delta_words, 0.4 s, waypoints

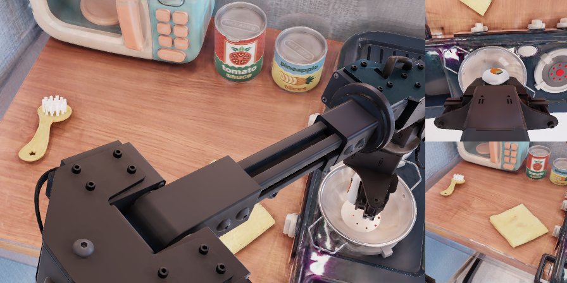R 155 496 270, 0 100 1, 32 -1 95, 26. Camera 594, 0 84 55, 100 0 0

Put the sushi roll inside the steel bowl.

R right 2 down 16 near 5 tipleft 1 close 26
